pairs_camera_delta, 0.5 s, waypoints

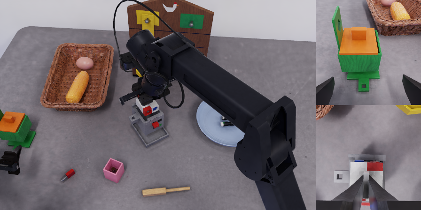R -28 -15 806, -20 35 92, 86 -39 34, 6. L -399 109 782, 16 -40 90, 99 8 -13, 85. Camera 743, 0 -64 -77

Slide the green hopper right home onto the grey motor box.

R: position x=+0 y=+1 z=+0 rotation rx=-0.1 ry=-0.1 rz=+0.0 grip=-6 | L: position x=-10 y=-6 z=+3 rotation rx=+1.8 ry=-3.3 rz=+0.7 grip=+1
